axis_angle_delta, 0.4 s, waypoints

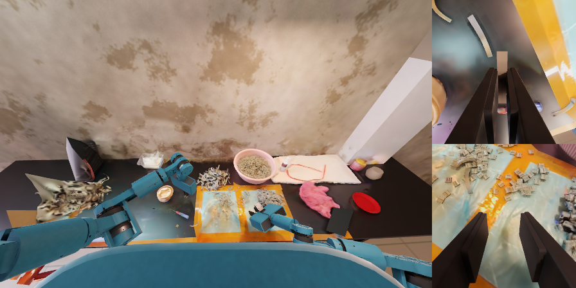R 408 -196 83, 55 33 -76, 52 -85 1, 29. L 520 174 74, 1 -1 -100, -51 -86 1, 7. Base. Camera 58 2 857, 76 0 -65, 0 -100 0

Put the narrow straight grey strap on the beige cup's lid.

right position: 0.0 0.0 0.0; rotation: 0.91 0.02 0.42 0.1; gripper: 2.9
left position: 1.6 7.9 0.3; rotation: -0.02 0.01 1.00 14.0; gripper: 0.5
base: 0.0 0.0 0.0
